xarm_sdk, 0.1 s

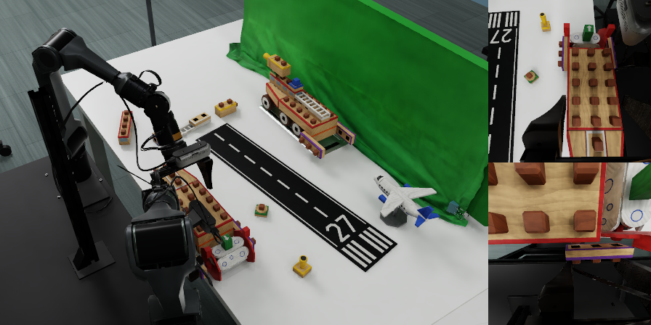R 87 -164 48, 13 0 -99, 1 -100 0, 77. L 179 -30 106, 1 -54 -84, -100 -2 0, 99. Camera -192 -832 994, 41 62 -67, 84 -55 0
right.set_servo_cartesian([86.9, -164.4, 47.9, 179.9, -7.6, 0.7])
right.set_gripper_position(652)
left.set_servo_cartesian([179.0, -30.2, 105.5, 179.8, -32.8, -88.7])
left.set_gripper_position(842)

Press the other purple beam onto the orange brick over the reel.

right.set_servo_cartesian([86.9, -163.5, 49.9, 179.8, -7.7, 0.6])
right.set_gripper_position(298)
left.set_servo_cartesian([179.9, -38.4, 95.4, 179.7, -32.9, -89.4])
left.set_gripper_position(850)
